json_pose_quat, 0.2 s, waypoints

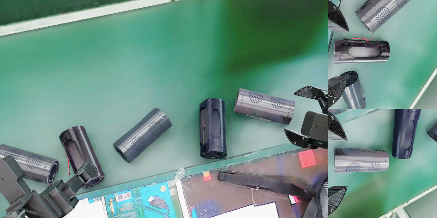R 449 -387 102, 66 22 -72, 72 -45 53, 82. L 445 137 99, 59 -29 -75, 15 -88 46, 82. Camera 156 15 976, 40 -12 -91, -28 -96 0
{"right": {"position": [0.449, -0.387, 0.102], "rotation": [0.099, 0.770, 0.517, 0.361], "gripper": 0.082}, "left": {"position": [0.445, 0.137, 0.099], "rotation": [0.204, 0.925, 0.143, 0.288], "gripper": 0.082}}

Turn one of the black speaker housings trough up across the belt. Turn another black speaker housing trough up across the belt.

{"right": {"position": [0.453, -0.386, 0.094], "rotation": [0.109, 0.775, 0.516, 0.347], "gripper": 0.081}, "left": {"position": [0.449, 0.135, 0.090], "rotation": [0.203, 0.925, 0.143, 0.287], "gripper": 0.081}}
